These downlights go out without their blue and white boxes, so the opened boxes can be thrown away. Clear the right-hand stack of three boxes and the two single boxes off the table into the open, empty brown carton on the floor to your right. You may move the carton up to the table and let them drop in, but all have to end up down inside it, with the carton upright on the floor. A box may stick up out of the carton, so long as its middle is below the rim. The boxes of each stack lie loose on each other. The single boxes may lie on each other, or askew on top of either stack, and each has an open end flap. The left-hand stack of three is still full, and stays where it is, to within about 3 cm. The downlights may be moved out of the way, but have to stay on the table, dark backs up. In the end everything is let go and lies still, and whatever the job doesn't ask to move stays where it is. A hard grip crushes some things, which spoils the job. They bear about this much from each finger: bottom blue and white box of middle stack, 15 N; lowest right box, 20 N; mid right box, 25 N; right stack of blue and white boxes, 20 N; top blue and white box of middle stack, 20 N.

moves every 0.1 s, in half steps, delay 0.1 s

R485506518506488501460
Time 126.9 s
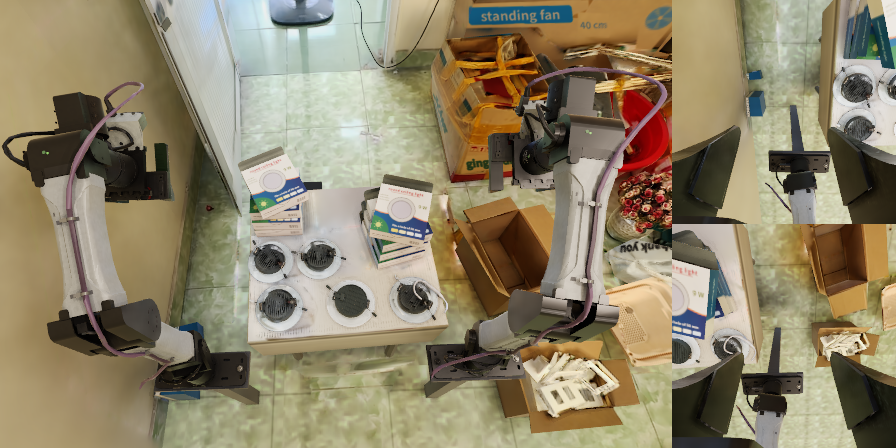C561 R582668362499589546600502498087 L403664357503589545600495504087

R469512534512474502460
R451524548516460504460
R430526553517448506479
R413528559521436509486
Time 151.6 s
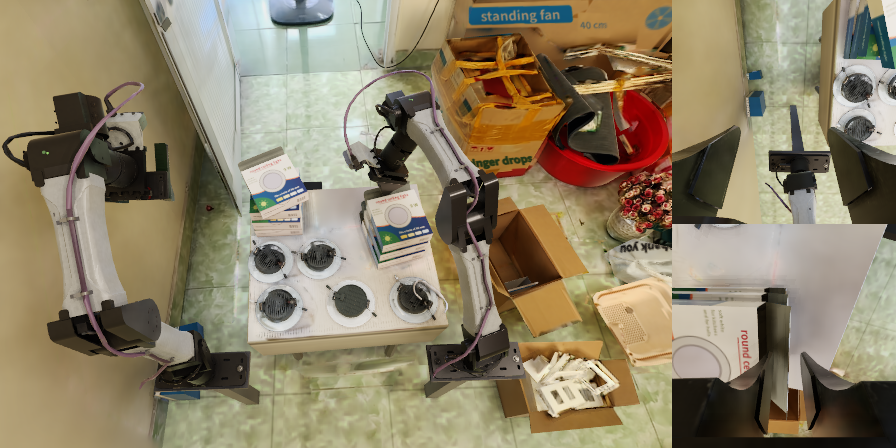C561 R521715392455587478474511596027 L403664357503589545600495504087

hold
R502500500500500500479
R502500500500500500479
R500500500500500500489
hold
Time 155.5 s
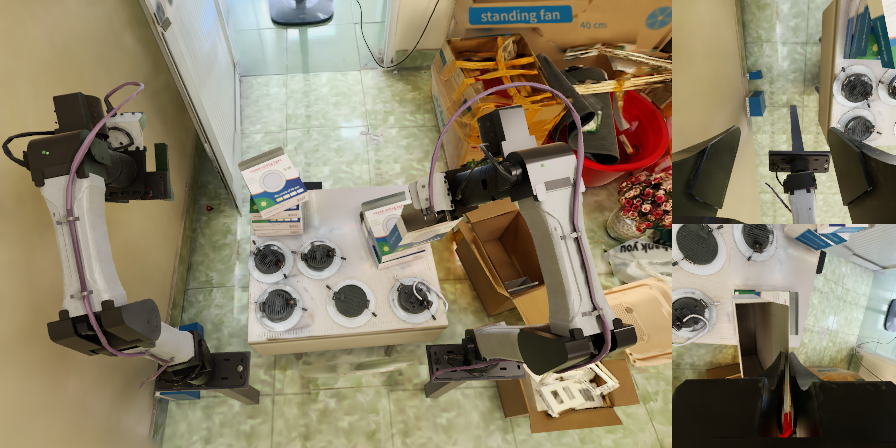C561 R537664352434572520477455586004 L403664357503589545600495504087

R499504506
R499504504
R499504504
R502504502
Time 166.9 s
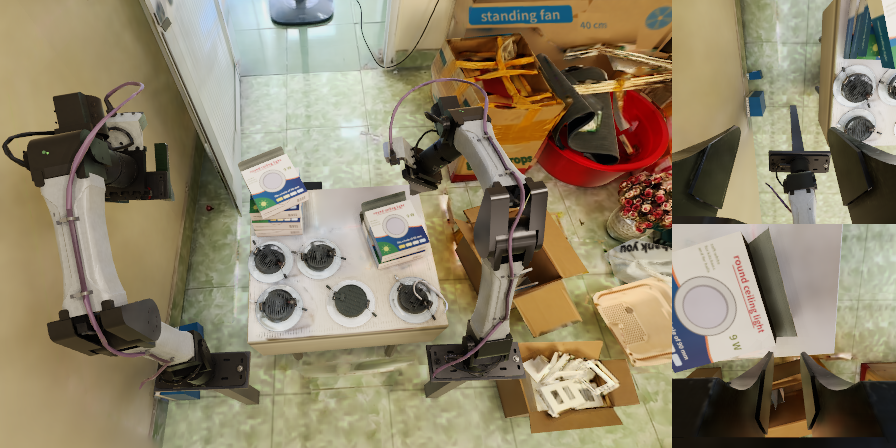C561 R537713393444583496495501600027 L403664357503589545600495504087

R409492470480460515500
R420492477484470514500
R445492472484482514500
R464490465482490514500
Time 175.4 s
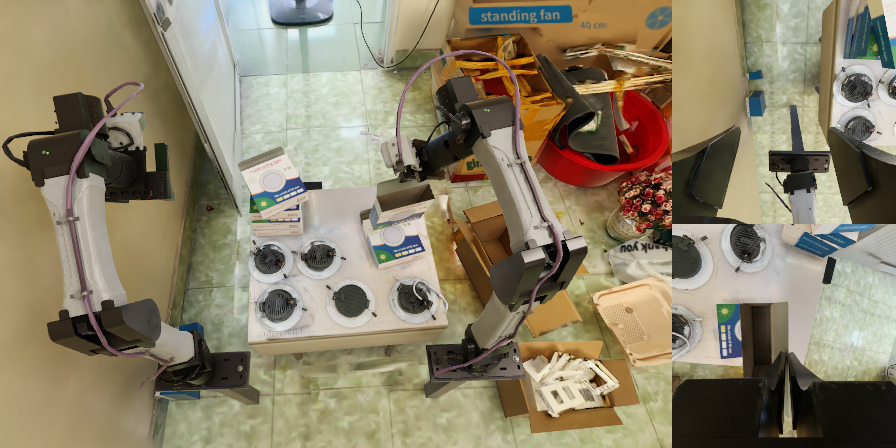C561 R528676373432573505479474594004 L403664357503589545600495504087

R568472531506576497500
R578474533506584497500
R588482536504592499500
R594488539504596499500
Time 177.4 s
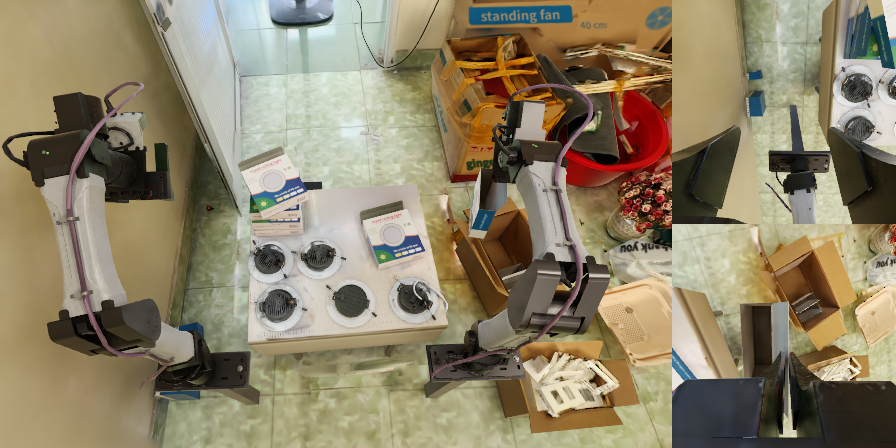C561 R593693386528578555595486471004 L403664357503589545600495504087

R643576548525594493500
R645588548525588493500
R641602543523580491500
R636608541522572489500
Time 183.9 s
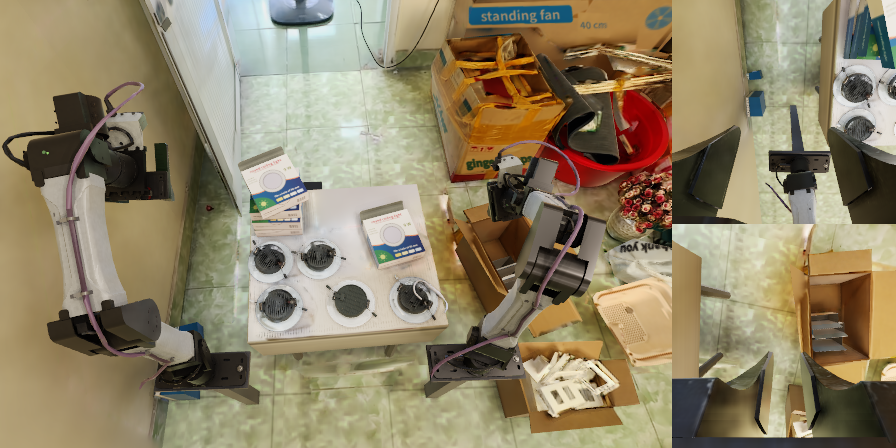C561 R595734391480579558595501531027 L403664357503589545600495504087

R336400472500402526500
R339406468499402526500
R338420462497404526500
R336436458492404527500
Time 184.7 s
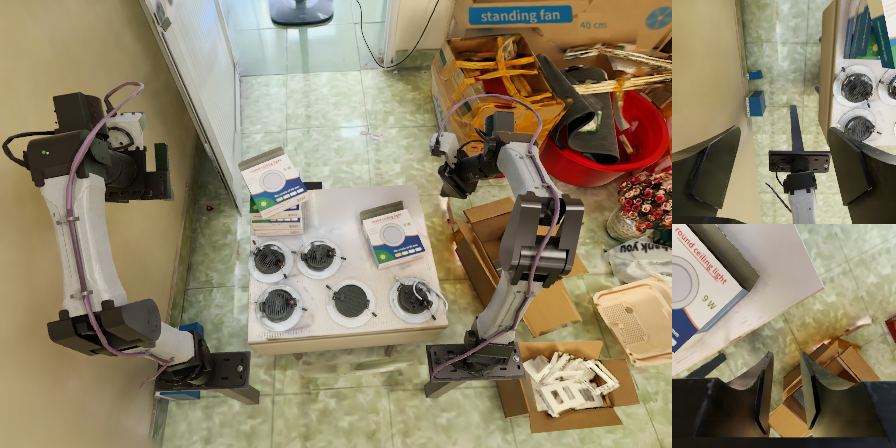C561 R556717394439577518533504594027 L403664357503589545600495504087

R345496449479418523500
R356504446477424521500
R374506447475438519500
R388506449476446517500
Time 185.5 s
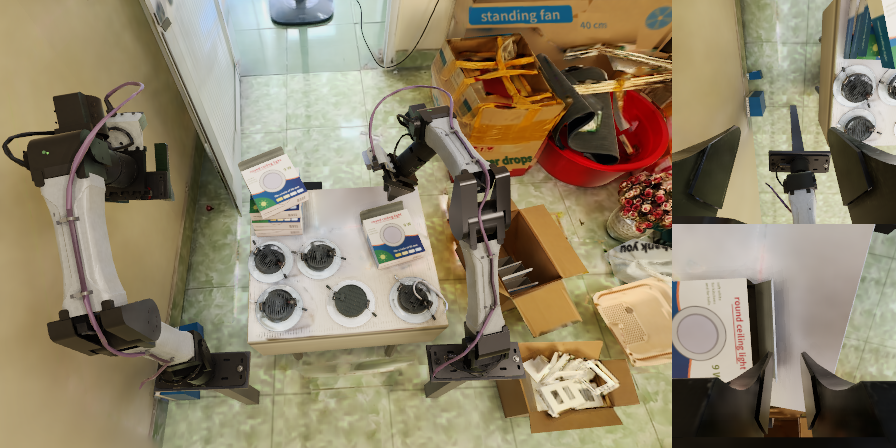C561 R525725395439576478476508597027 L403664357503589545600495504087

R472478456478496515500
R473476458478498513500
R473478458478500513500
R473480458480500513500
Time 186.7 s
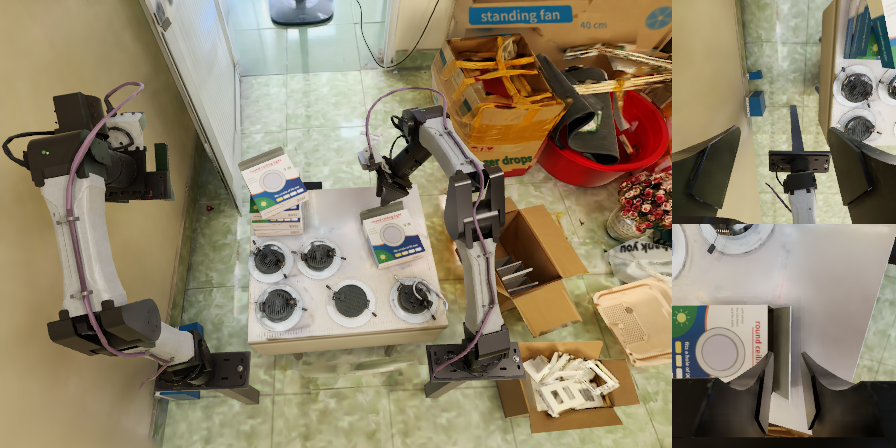C561 R521723390435569470473516595027 L403664357503589545600495504087

hold
R501496504
R501494506
R501494506
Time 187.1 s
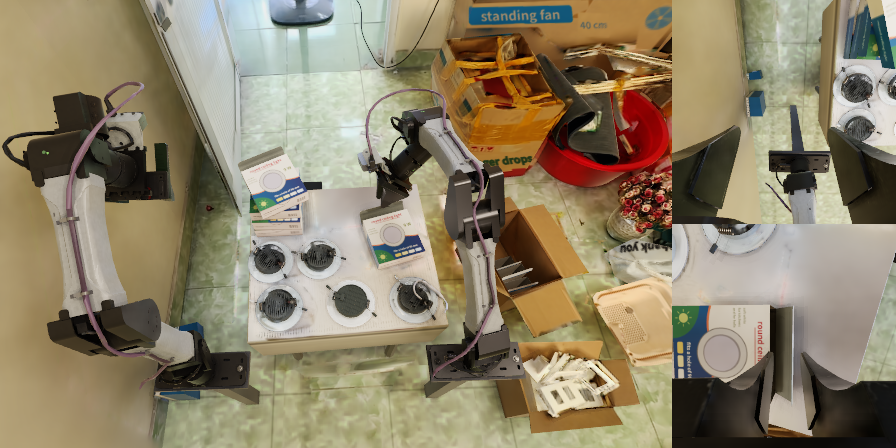C561 R521723389435569469473517595027 L403664357503589545600495504087

R501494506
R499494506
R501502506502500498500
R501510506498500498500
R501524506496500497500
R501536506492500497500
R501550506488500496500
R501562506487500494500
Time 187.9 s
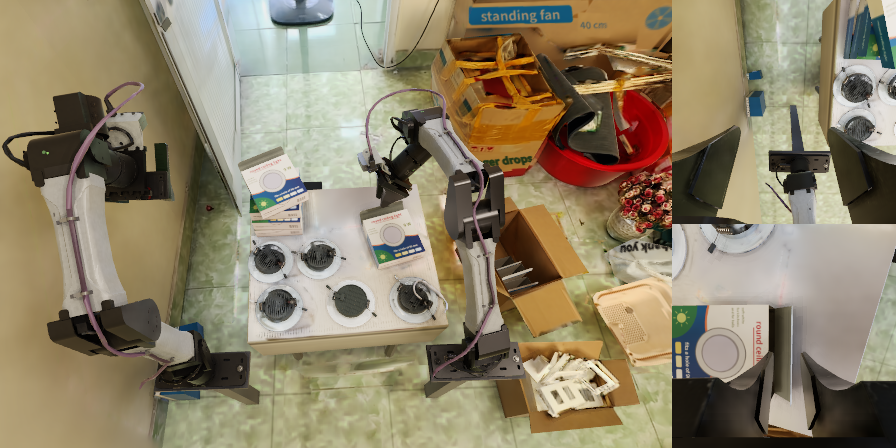C561 R521724390435569469473517595027 L403664357503589545600495504087

R501562504487500494500
R502552502488500496500
R501538504492500497500
R501530506494500497500
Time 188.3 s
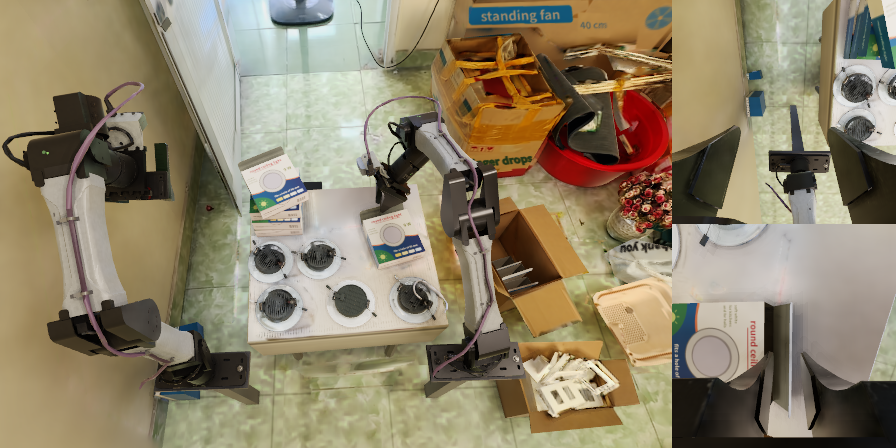C561 R521730389436568466473522594027 L403664357503589545600495504087

R501526506
R501526506
R501526504
R501526504
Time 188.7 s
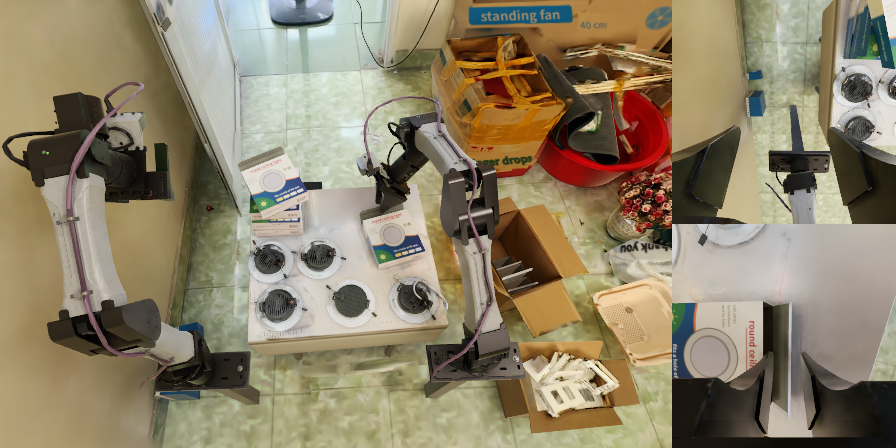C561 R521730390436568466473522594027 L403664357503589545600495504087

R502522502
R502512500
hold
hold
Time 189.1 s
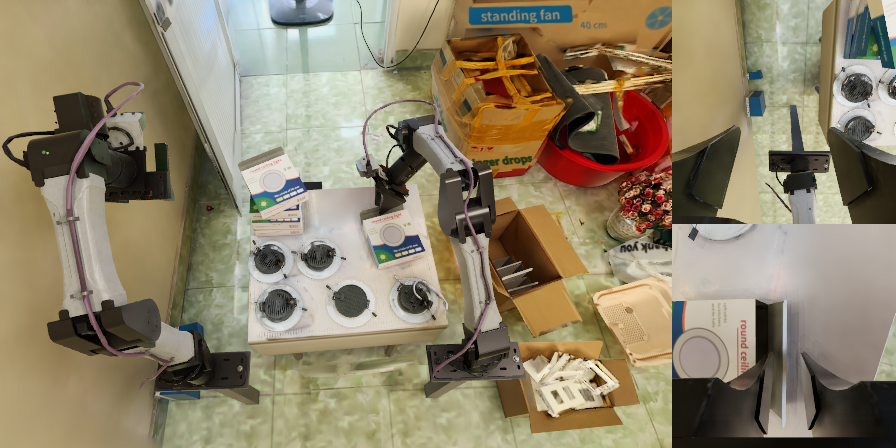C561 R520733390436568464473524593027 L403664357503589545600495504087

hold
R503500496
R503500496
R503500496
R503500496
R503500496
R503500496
R503500496
R503500496500500500478
R503500496498500500478
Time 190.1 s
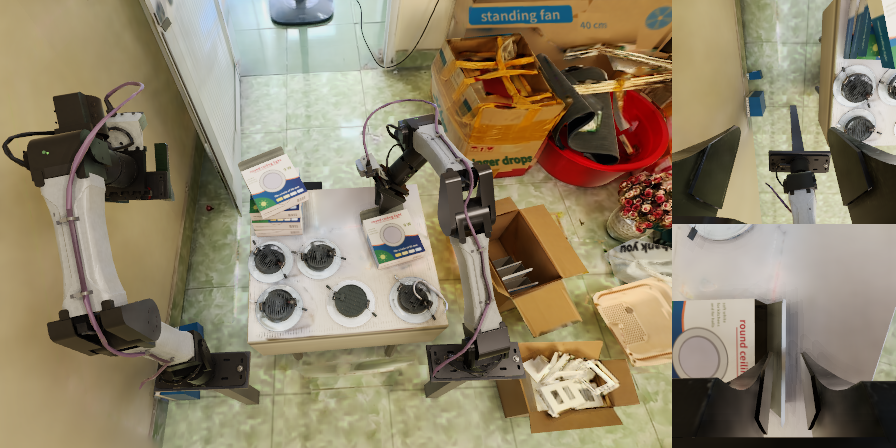C561 R521733390436568464473524593022 L403664357503589545600495504087

R503500496498500500490
hold
hold
hold
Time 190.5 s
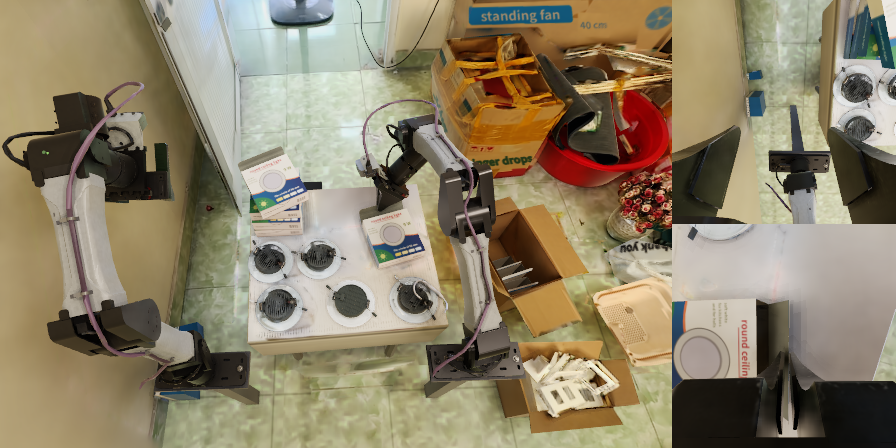C561 R521733390436568464473524593005 L403664357503589545600495504087

R503486496504500501500
R503474496508500501500
R503454494516500504500
R502432498525500507500
R501400506541500512500
R498376514552500515500
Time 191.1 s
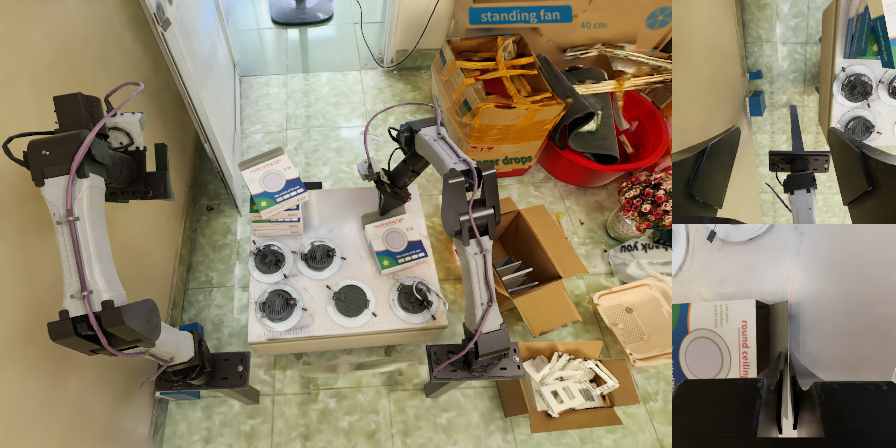C561 R522731386437568464473525593005 L403664357503589545600495504087

R501356506562500518500
R504350497568500521500
R509346481566500521500
R507342475564498521500
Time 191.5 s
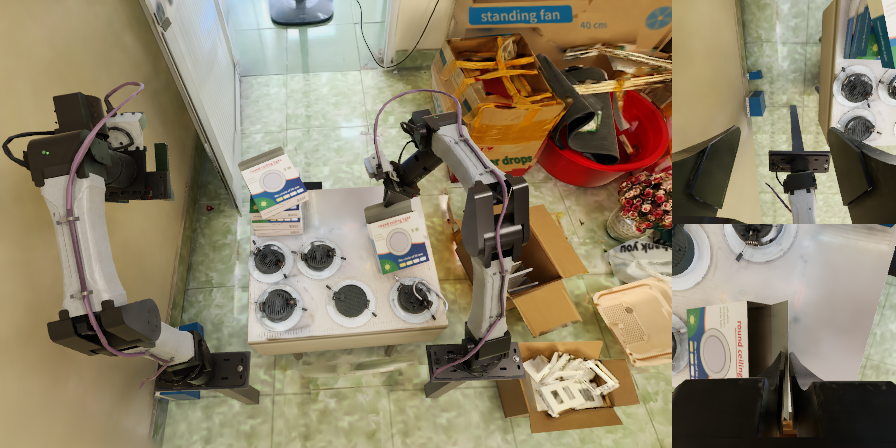C561 R523711380433571479473503596004 L403664357503589545600495504087

R507348481554498519500
R506358483544498516500
R506378487530498514500
R504382486525498511500
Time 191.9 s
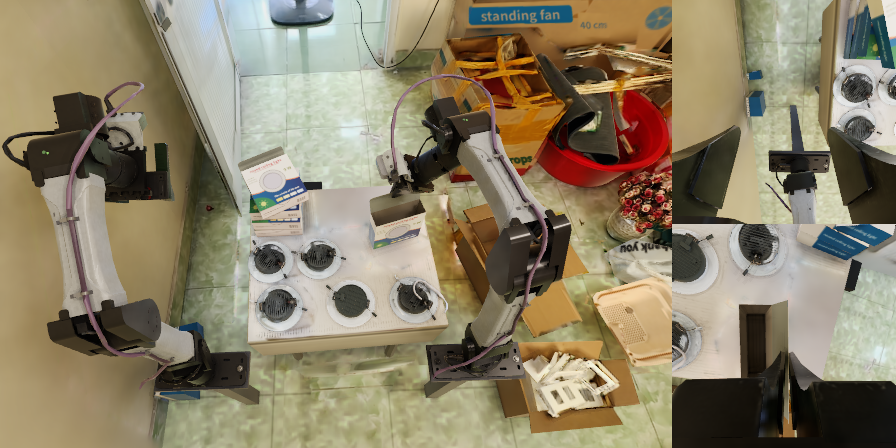C561 R525691374429570494473481594004 L403664357503589545600495504087

R501392490523498511500
R500400486521496511500
R499422490519496511500
R499442496517498510500
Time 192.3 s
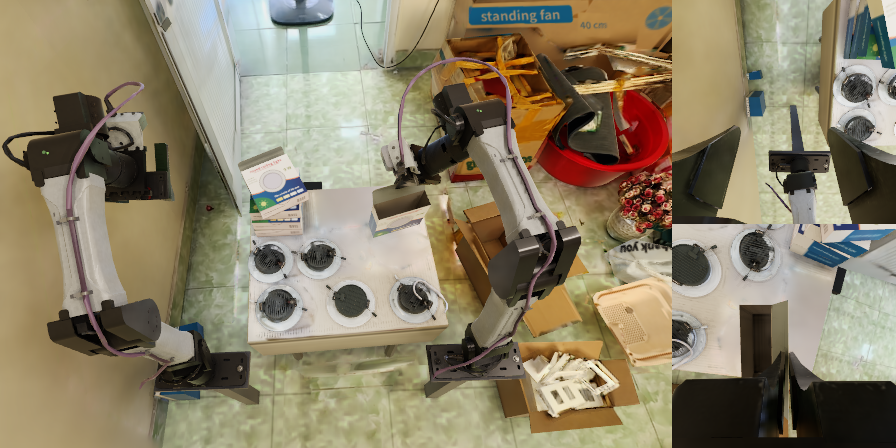C561 R526680372428570496473477594004 L403664357503589545600495504087

R498456500515498510500
R496458503517498510500
R495458505519498511500
R495458507519498511500
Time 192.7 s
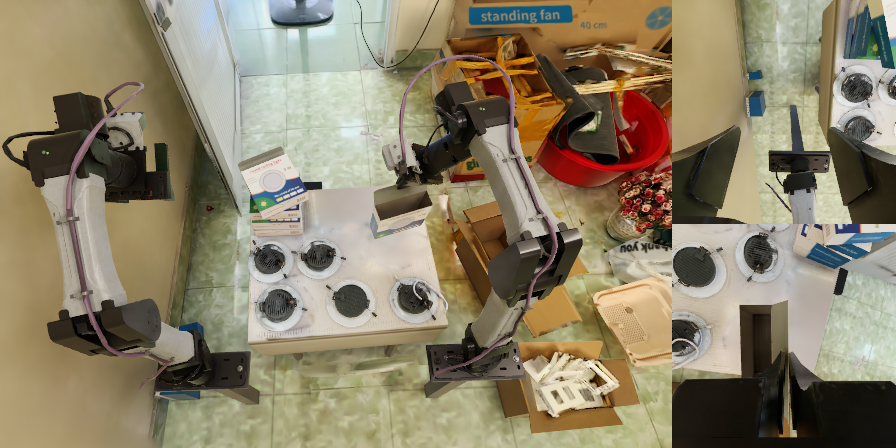C561 R526679371429570495473478594004 L403664357503589545600495504087

R495460509519498511500
R493468509515498510500
R493482509509498507500
R495494509506498503500
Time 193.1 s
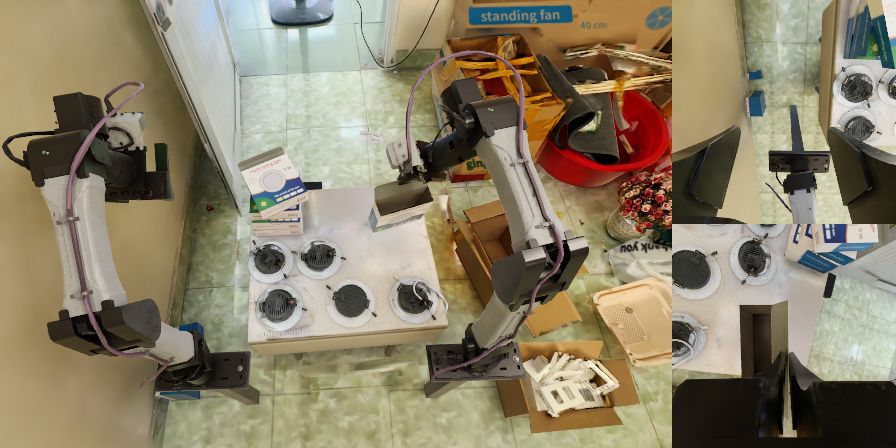C561 R526674370426568499473472592004 L403664357503589545600495504087

R497500510
R497502510
R499506506
R499506504
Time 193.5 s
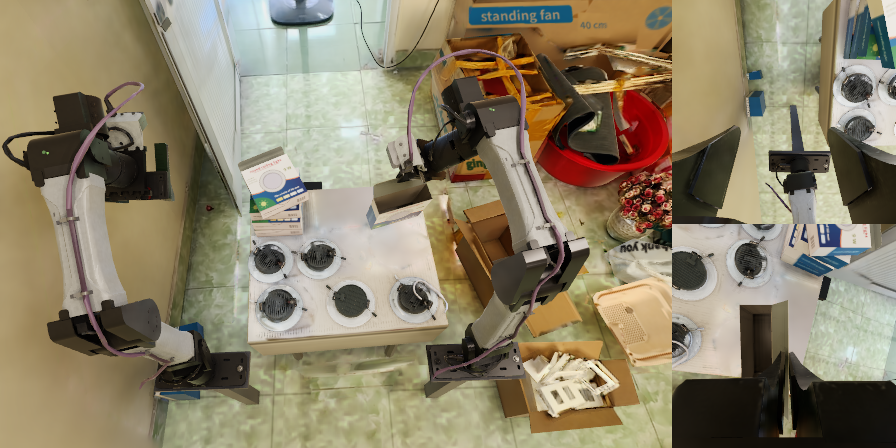C561 R526673371425567500473470591004 L403664357503589545600495504087

R500506502
R500506502
R500506502
R500506502
R500506502
R500506502
R500506502
R500506502
R500506502
R502504500
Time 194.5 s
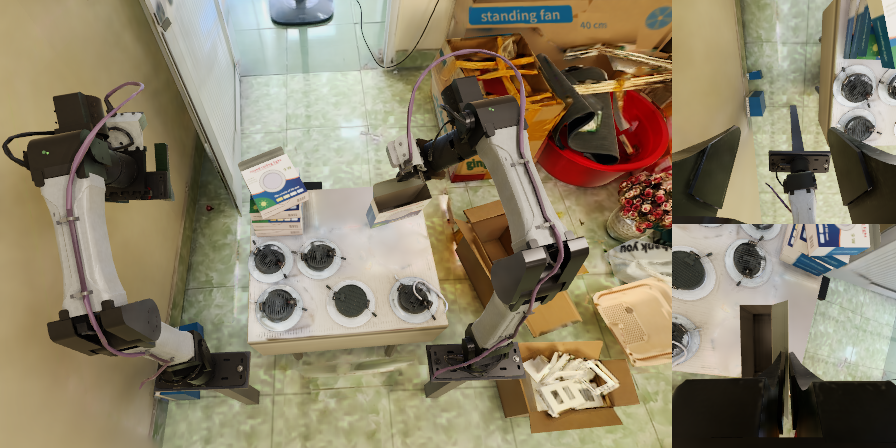C561 R526673371425567500473470591004 L403664357503589545600495504087

hold
hold
R513500512498518500500
R525498526498536500500
R542500532498554500500
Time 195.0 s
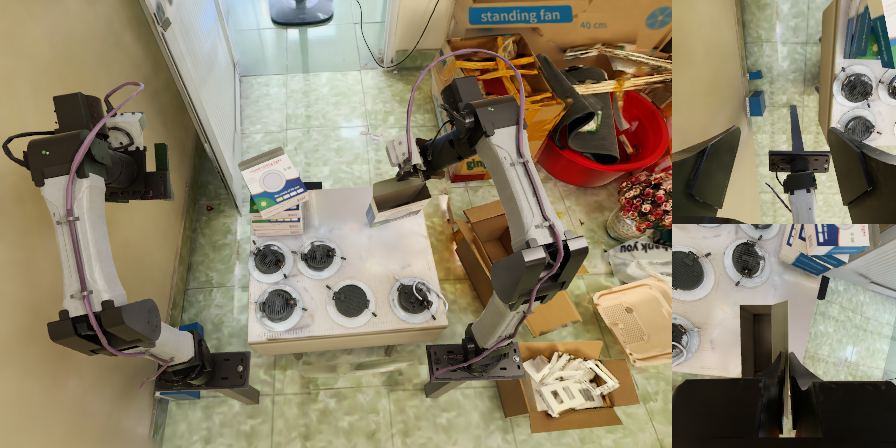C561 R526673372425566502475470592004 L403664357503589545600495504087

R559494528498564498500
R571484528500576498500
R579480531502584500500
R588490534500590500500
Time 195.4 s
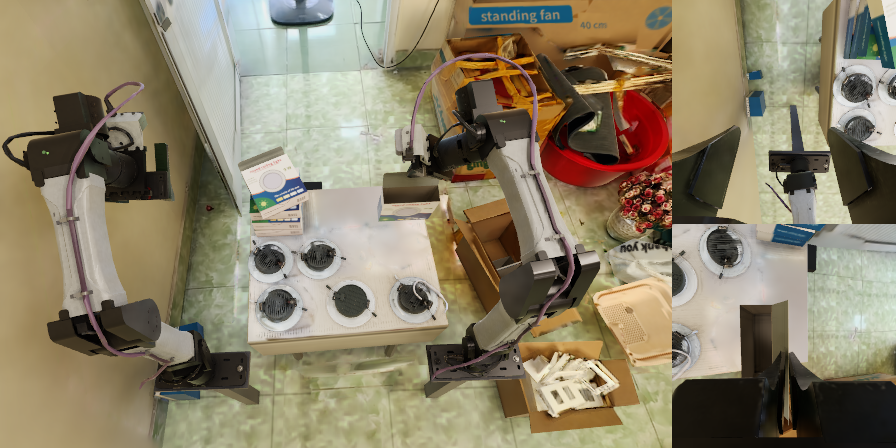C561 R534675376429567520503474596004 L403664357503589545600495504087

R594494537500596500500
R598496539500598500500
R600496538502600502500
R604496538504600503500
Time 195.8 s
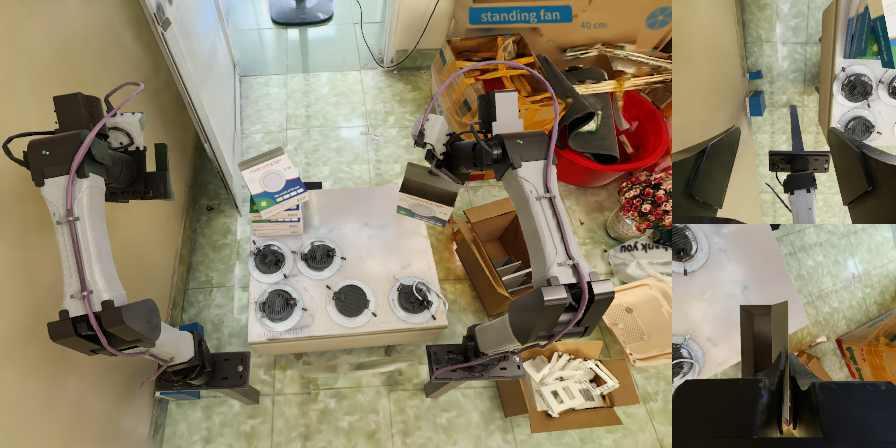C561 R546676379443569545542478588004 L403664357503589545600495504087

R606496537506600503500
R608498537508600501500
R608498535510602501500
R613500533512602502500
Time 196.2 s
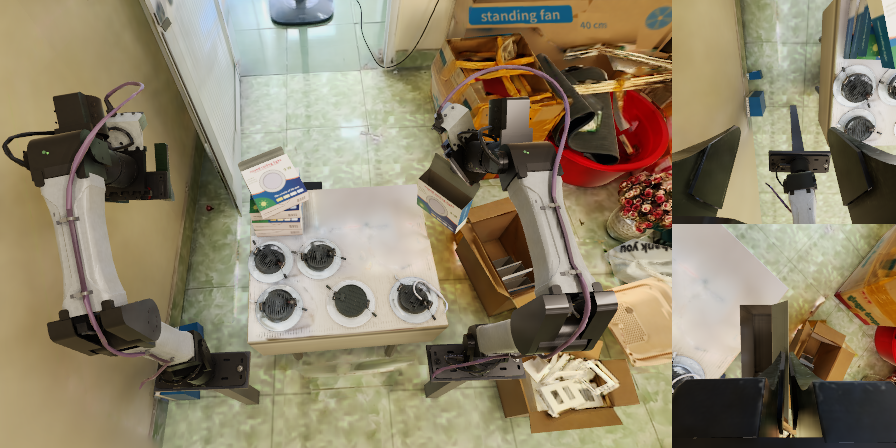C561 R559679383467572561575481563004 L403664357503589545600495504087

R615500532514602502500
R619502532516602502500
R618508534516602502500
R620520536516602504500
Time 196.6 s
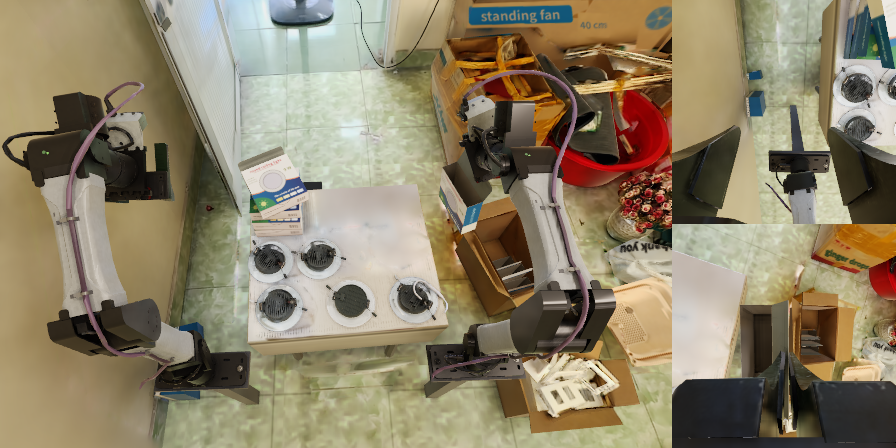C561 R575682387499571570596482519004 L403664357503589545600495504087

R622534539514602504500
R626546537512602504500
R628550537514602502500
R632558540518602500500
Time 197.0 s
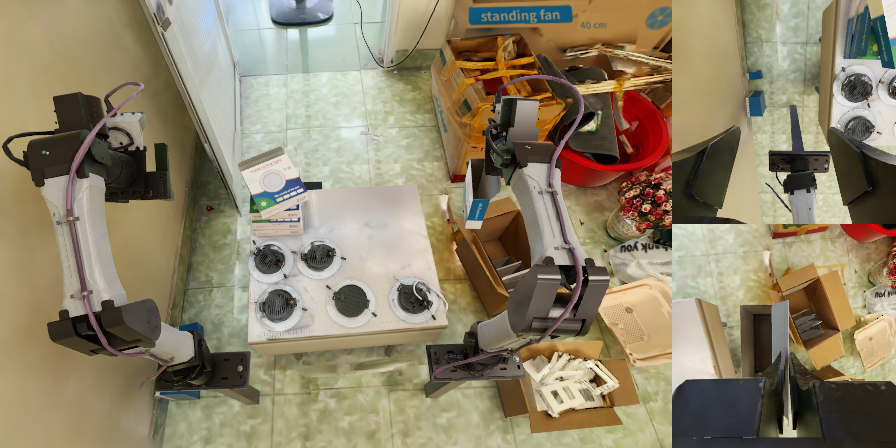C561 R588690391524573565597485481004 L403664357503589545600495504087

R638560543522600499500
R641572547525594497500
R643582548525586495500
R637590547525578493500
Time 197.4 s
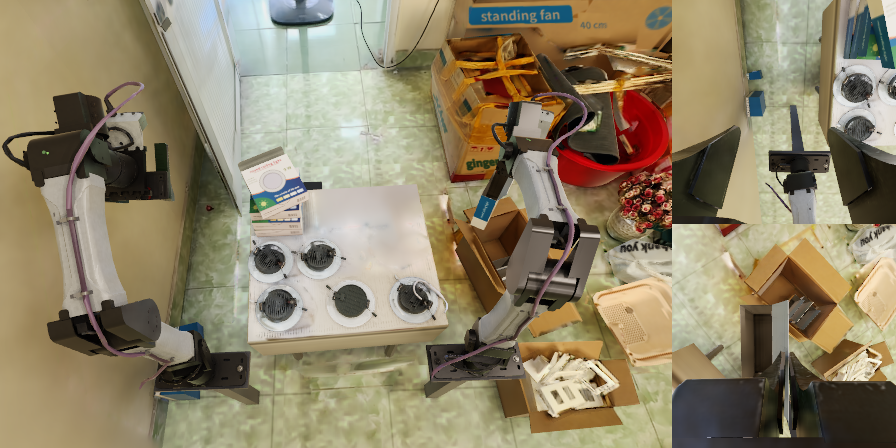C561 R608709397548575546578487438004 L403664357503589545600495504087

R633594546525572491500
R629596544526568489500
R630598542524566489500
R628602539522564489500
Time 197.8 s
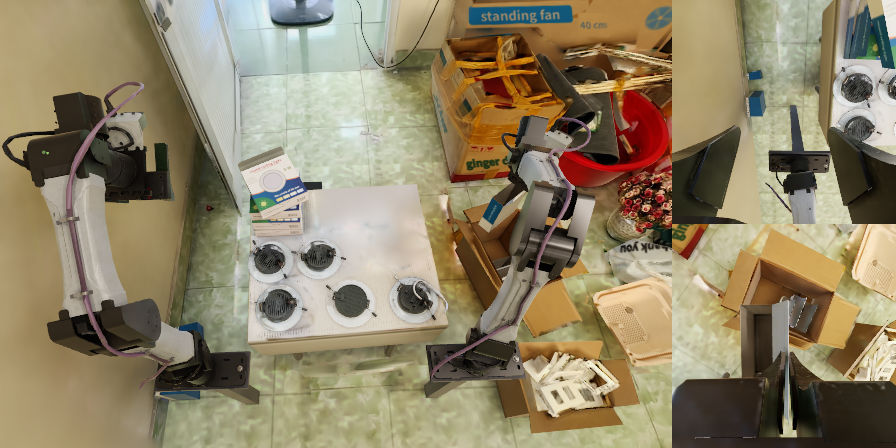C561 R623729401557575532559490420004 L403664357503589545600495504087

R626604539520562487500
R608614537518552486500
R592624535514542486500
R563634529506528487500
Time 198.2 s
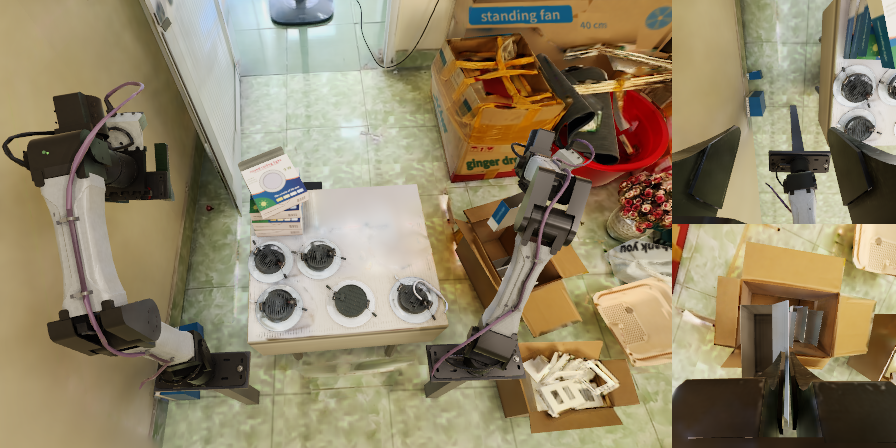C561 R639751407563575520538493408004 L403664357503589545600495504087

R543640526500518488500
R531636522498512488500
R530630520496512487500
R530620518500512486500 L514504528508512499460
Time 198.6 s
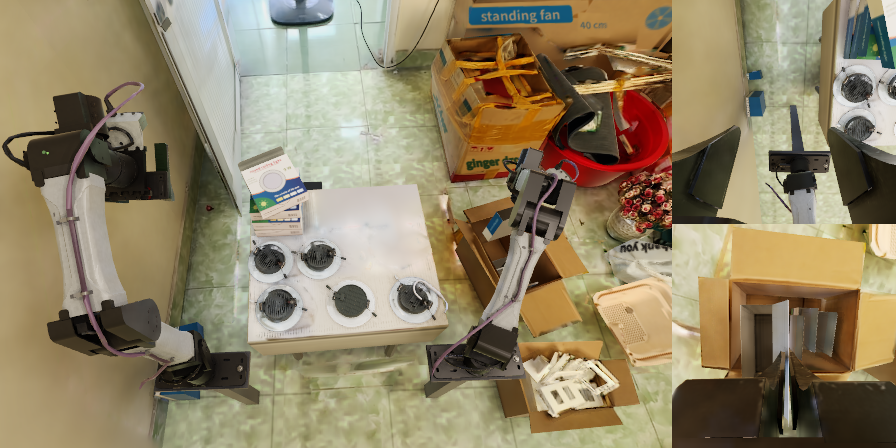C561 R643778411562577515533491406004 L403664357503589545600495504087

R529614512504512484500 L528510558518524498460
R527608496504510484500 L549522585525538497460
R528604490504510484500 L565528602529548494479
R531594482504510484500 L583532618536560491486
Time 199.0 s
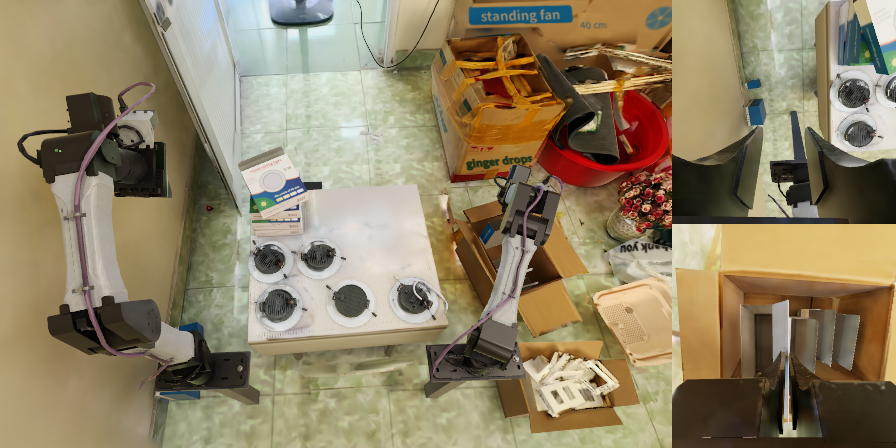C561 R643802412562577514533491406004 L408669364510587548599494491030

R531586478504508484500 L595538632538568487500
R532578470502508484500 L606550639535578482500
R535572468500508486500 L614558643533584480500
R534566470500508486500 L615560635530586476500
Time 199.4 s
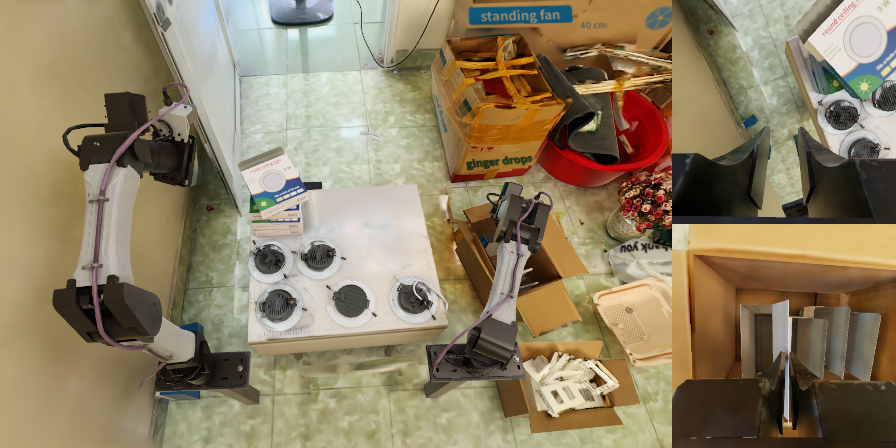C561 R643816409563577514532491406004 L419677379530581551592490462028

R530560470500506488500 L619560623526586473500
R528552471498506488500 L607546607522580473500
R526546473498506488500 L598528596522572471500
R523540477498506488500 L580506577520562472500
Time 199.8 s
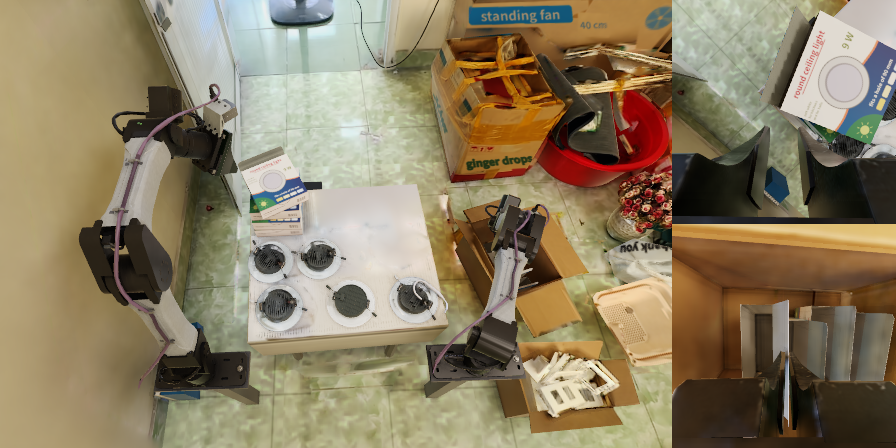C561 R645827405563576514531491406004 L433692397556574538570481431028

R521534477497506490500 L569498560516554474500
R521520481497506490524 L552494545511540481500
R521508483497506490524 L540500532504530484500
R520500485497506490515 L529502510500520488500
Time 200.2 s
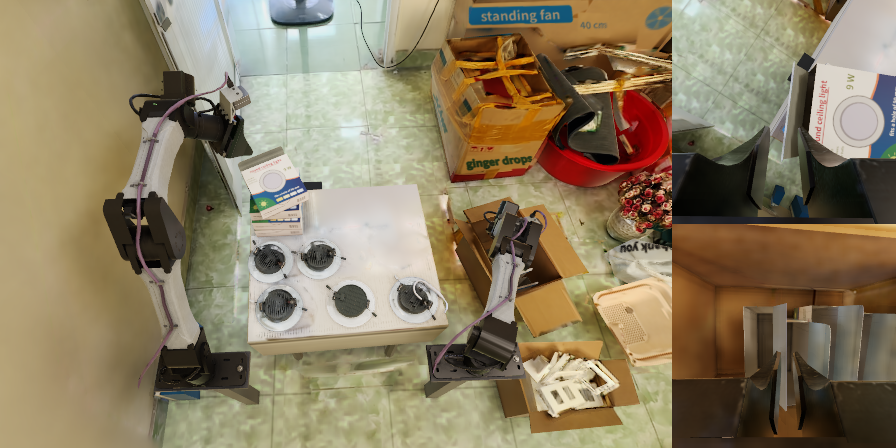C561 R646832404563576513531491405019 L439693411570565531552484416028

R518498486497506490500 L523504495497516492500
R516498486497506490500 L520506487493512491500
R516498486497506490500 L518504488495510493500
R516500486497506490500 L517506492495508493500
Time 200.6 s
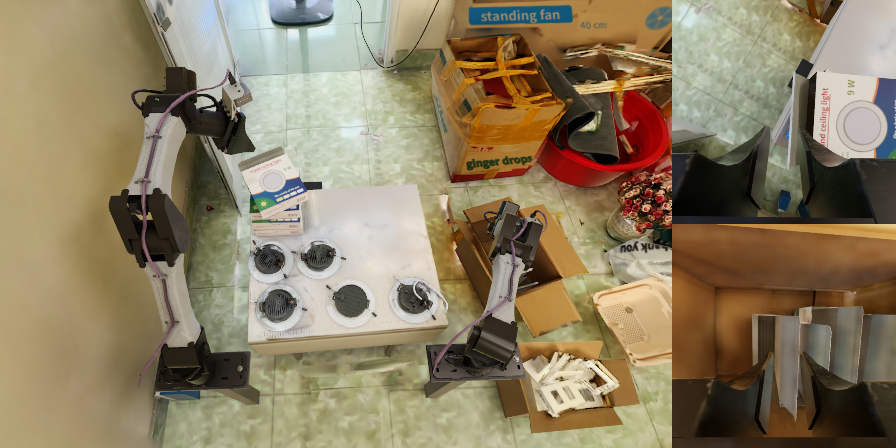C561 R646832404564575514531491405027 L440692412572563529548484414028

R512502485497504492500 L515508490495508493500
R508504487497502496500 L513506494495506493500
R503504490 L511502495497504496500
R499504494 L506500497
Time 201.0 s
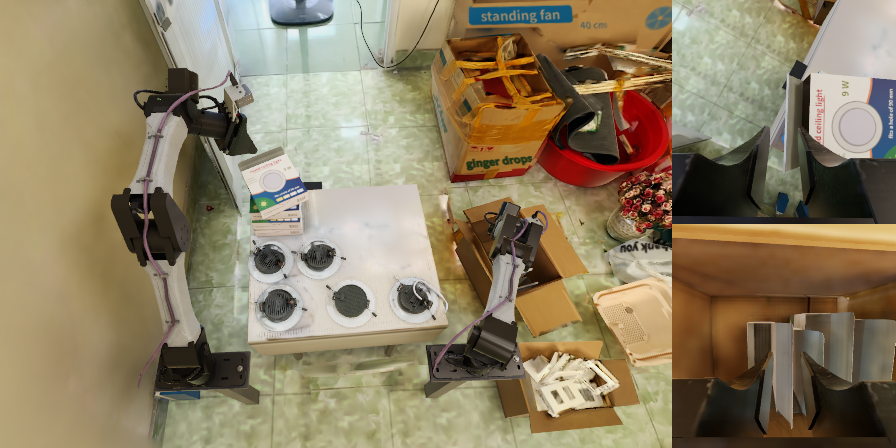C561 R648831403567573512529489405027 L442693412574562525545481413028

R497504496
R494504497
R496502497
R496504497
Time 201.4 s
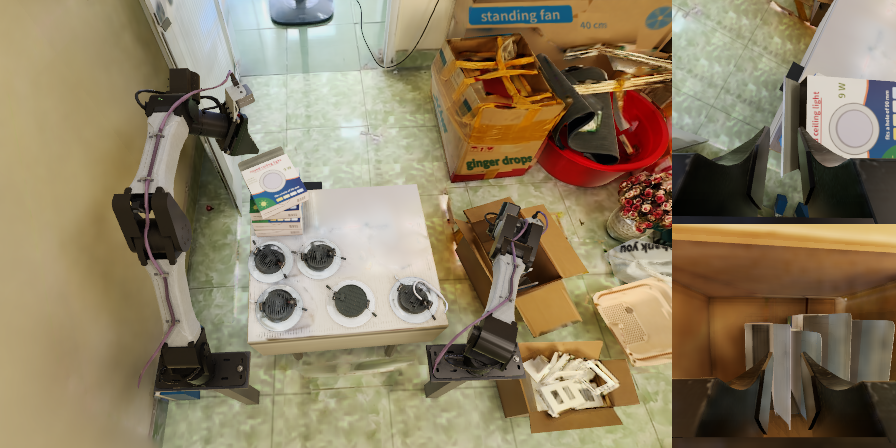C561 R649831402568573512528489405027 L443693411575561524544480413028

R496502497
R496502497
R496502497
hold
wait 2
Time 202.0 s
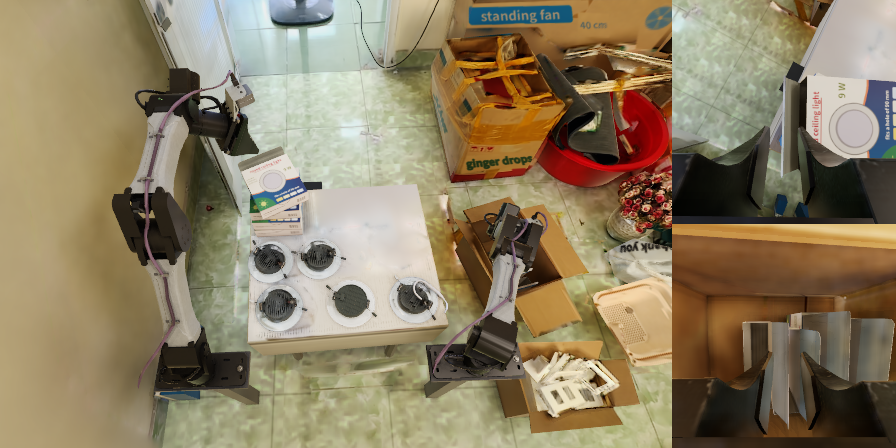C561 R648832402567573511529488405027 L443693411575561524544480413028

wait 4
R499498504 L498496502
L498496502
L498496502
L506504503500502500500
L513512506
L517524506496504501500
L517536506494504501500
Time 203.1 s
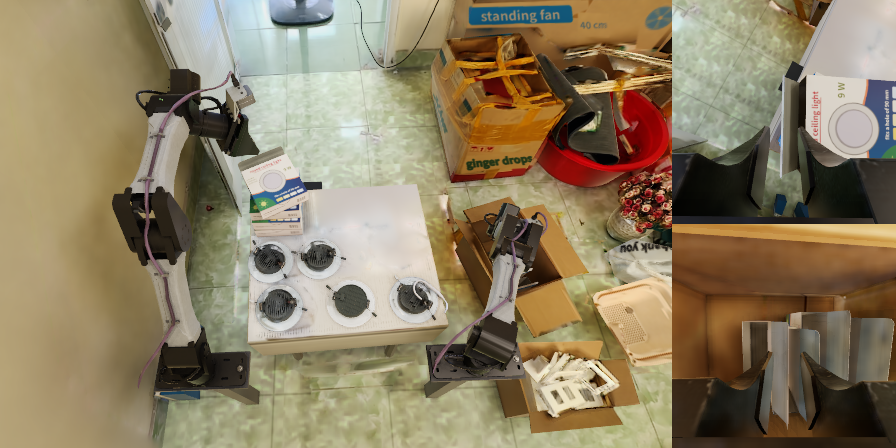C561 R648832402567573511529488405027 L443694411575561524544480412028

L511548508490502501500
L505556509488502500500
L501556508488500500500
L501552506488500500500
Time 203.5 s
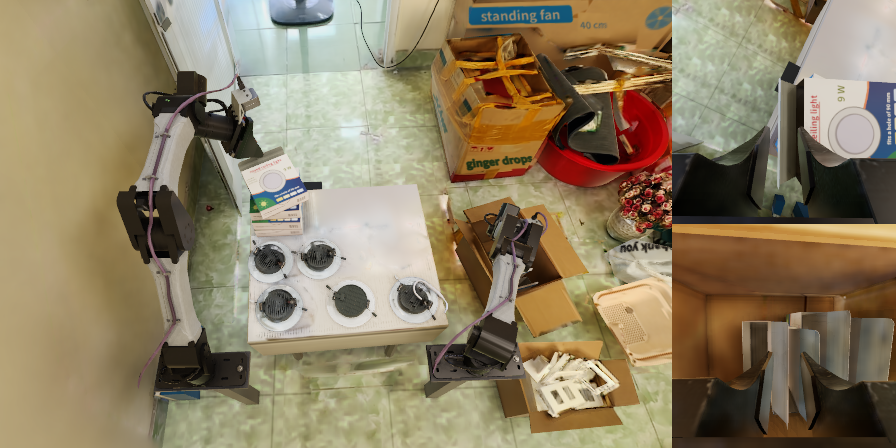C561 R648832402567573511529488405027 L445697411576562521543477412028

L501538504492500501500
L501532504494500501500
L501530504494500501500
L501530504494500501500
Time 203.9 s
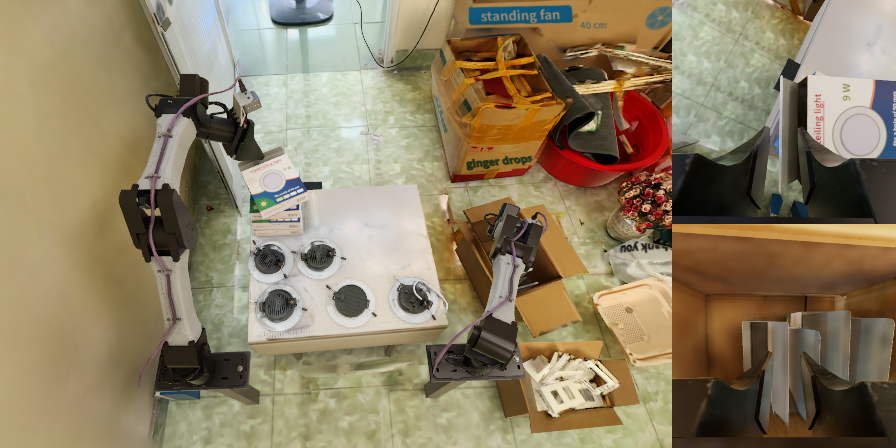C561 R648832402567573511529488405027 L445699411576562520543476413028

L501530506494500501500
L501530504494500501500
L501526504
L501514504
L500504502
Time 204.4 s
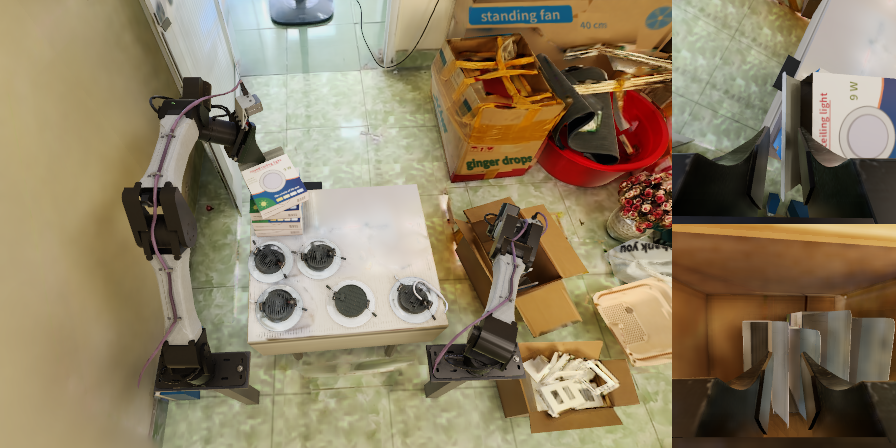C561 R648832402567573511529488405027 L445703412576563518542473414028

hold
hold
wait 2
R501474504502500498500 L498498502500500500478
R503450506 L500498502500500500478
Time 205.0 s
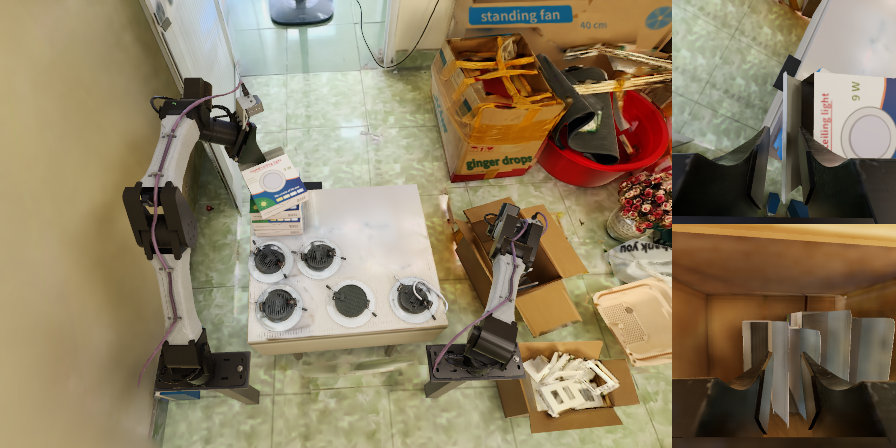C561 R648832402567573511529488405027 L445703412575563518543473414022

R505412511504498497500 L500484498506500501489
R513368536511494493500 L503472496510500503500
R511324554516484486500 L505448491517500506500
R500302559518474484500 L506424485527500512500
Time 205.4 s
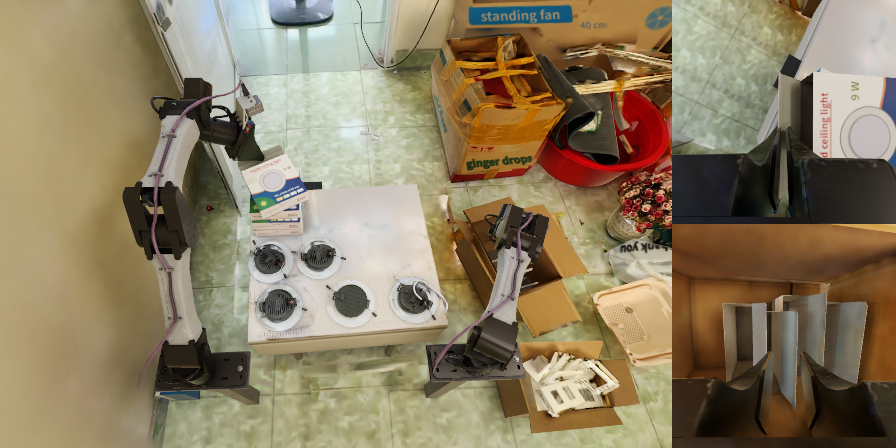C561 R646822397565575509531484406027 L445703412575564518543474413005

R476298543515462482500 L511390475538500515506
R453304534510452483500 L516360468548500517500
R432314525506444483500 L523334453558500518500
R425320520506440483500 L528324439562500520500
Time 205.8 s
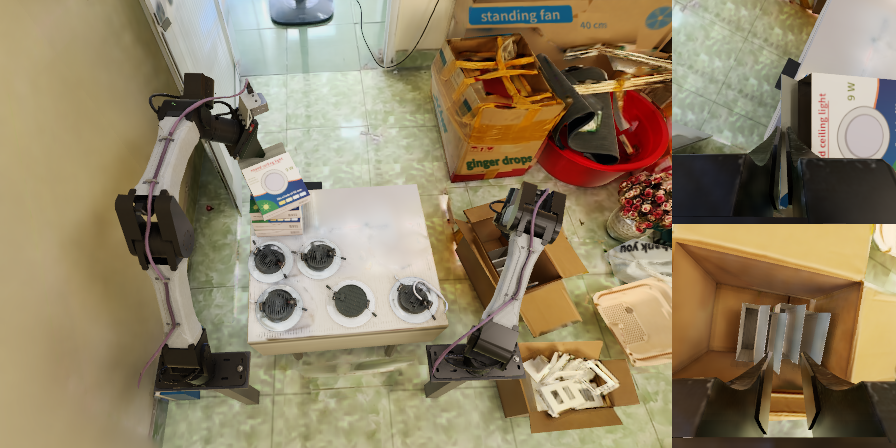C561 R641797397566572520545483412027 L448693407570566525543488411004

R421322516506438483500 L531326423560500520500
R420324511508436483500 L530332415558498520500
R414326507508434485500 L519346418548504519500
R409330502508432485500 L510354423542508518500
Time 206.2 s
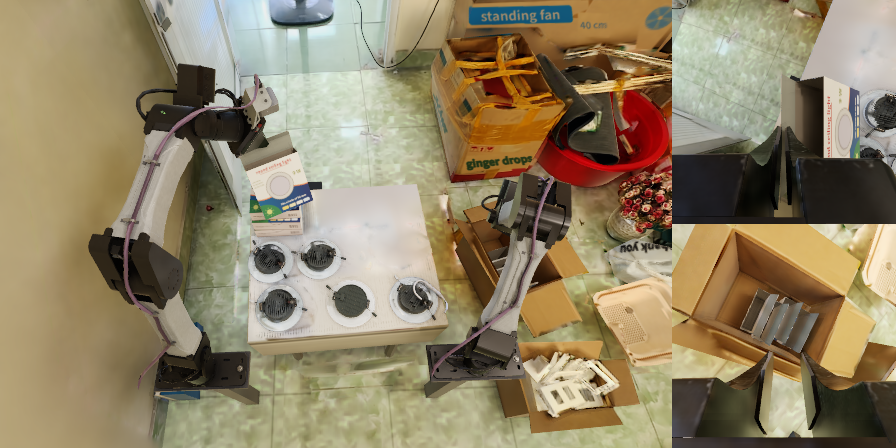C561 R627772394561570538568478430027 L456669394566564540540516410004

R404336497506432485500 L529394431534522519500
R400344493506430487500 L554428427528536520500
R395352484504428488500 L577456420523548521500
R391364471499428490500 L583466422526552520500
